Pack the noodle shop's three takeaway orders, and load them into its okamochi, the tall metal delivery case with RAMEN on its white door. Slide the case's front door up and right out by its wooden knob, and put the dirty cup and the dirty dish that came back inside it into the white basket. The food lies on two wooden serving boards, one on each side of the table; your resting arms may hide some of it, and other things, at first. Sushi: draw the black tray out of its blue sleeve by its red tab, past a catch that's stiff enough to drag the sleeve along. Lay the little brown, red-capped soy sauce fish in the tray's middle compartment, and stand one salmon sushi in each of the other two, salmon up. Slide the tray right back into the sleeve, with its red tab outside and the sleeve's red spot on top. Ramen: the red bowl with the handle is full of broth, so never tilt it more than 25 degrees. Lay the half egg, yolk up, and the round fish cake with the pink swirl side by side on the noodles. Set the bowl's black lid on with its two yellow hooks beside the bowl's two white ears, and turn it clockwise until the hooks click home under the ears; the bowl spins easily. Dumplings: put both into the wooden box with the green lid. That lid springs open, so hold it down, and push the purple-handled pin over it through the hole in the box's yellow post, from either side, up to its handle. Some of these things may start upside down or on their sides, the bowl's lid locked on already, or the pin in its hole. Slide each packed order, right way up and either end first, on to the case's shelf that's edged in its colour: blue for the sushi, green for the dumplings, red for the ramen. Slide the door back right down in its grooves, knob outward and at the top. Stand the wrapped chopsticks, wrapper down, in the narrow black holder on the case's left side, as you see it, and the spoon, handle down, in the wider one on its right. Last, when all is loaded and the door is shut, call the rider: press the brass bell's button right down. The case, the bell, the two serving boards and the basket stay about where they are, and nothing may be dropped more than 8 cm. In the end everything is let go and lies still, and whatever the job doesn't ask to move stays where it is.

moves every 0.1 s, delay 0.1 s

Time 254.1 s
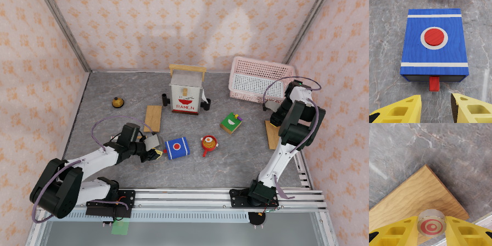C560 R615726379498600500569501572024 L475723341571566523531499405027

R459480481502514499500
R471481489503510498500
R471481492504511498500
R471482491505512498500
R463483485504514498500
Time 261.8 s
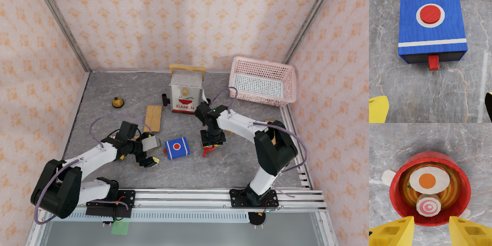C560 R532721347501600500599499511032 L467723340561577518522505403090

R500469500 L459500486498516527500
R502476497 L458502485497516528500
R503481496 L456502485496516528500
R502483497 L456502485495516528500
R501483498 L455502486495516528500
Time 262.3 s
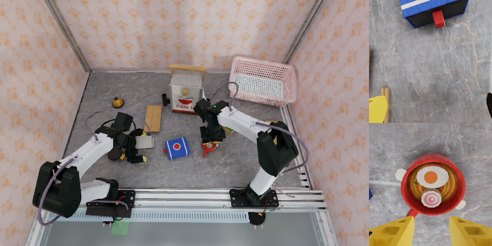C560 R532717348501600500599499511032 L454720341539591514504514401090

R501483499 L456500486495516528500
R500484499 L455500486494516528500
R500490499 L455498486494515528500
R501496498 L454497487495515529500
R501501498 L454496487495515529500
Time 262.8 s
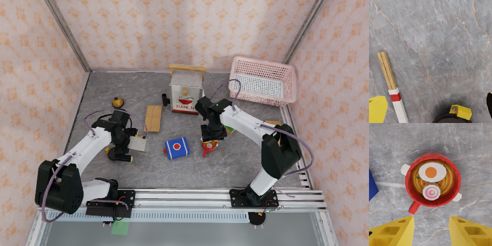C560 R532712347499600502599501511032 L441720341513598512484514402090

L455495488495515529500
L456493490496515528500
L466493491496511522500
L468495492496510519500
L470498493497508517500
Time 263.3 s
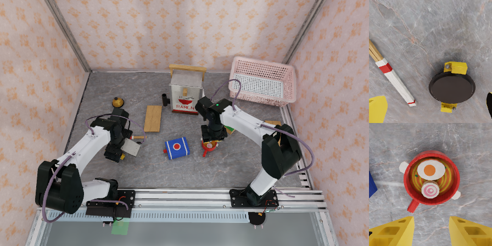C560 R532712347499600502599500511032 L429719341489599513467509406090

L471500493497508517500
L477501493497506514500
L483505491497504510500
L486508490496502507500
L488510490496501505500
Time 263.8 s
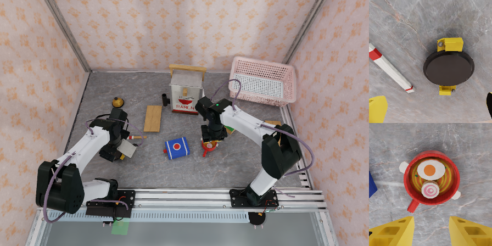C560 R532712347499600502599500511032 L424719341479597514461505408090

L490510490496501504500
L491511490496500504500
L491511490496500504500
L492509491496500504500
L492506492496500504500
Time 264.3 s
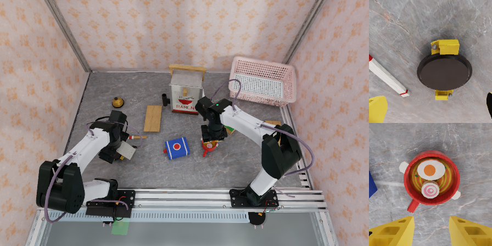C560 R532712347499600502599500511032 L423722341479597514461505408090

L493505492496501504500
L493505491495501504500
L493505491495501504500
L493505490495501504500
L493505491495500504500
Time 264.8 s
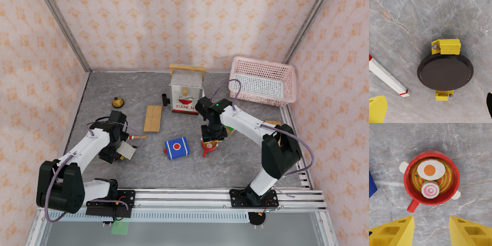C560 R532712347499600502599500511032 L422722341478597513461504408090

L495503492496500503500
L497501494497500502500
L498500495
L499500495
L499501495
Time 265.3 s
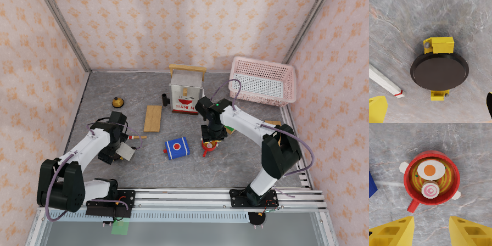C560 R532712347499600502599500511032 L421723340476596512461501408090

L500500496
L500500497
hold
hold
hold
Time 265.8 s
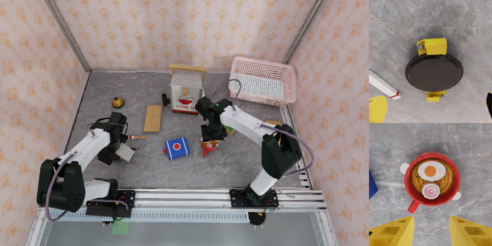C560 R532712347499600502599501511032 L421723339475596510461499408090

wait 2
L500506505502501499500
L499512510504502498500
L498518511504502498500
L499518514505502498500
L501516516506502498500
L502511516506501498500
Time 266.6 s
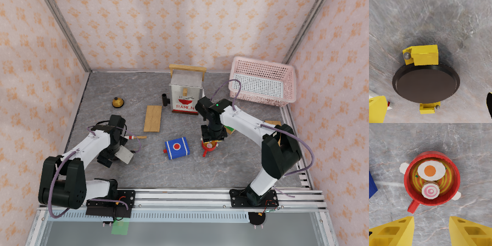C560 R532713347499600502599501511032 L419729337475596508460497408090

L502509514506501498500
L501508512505501498500
L501509509504500498500
L501509508503500498500
L501510507503500498500
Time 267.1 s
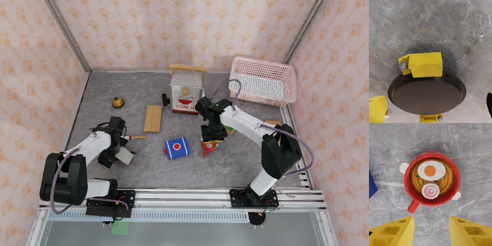C560 R532713347499600502599500511032 L418732338475596508460497408090

L501508508503500498500
L502505509503500498500
L503502510504501498500
L503501510504501498500
L503501510504501498500
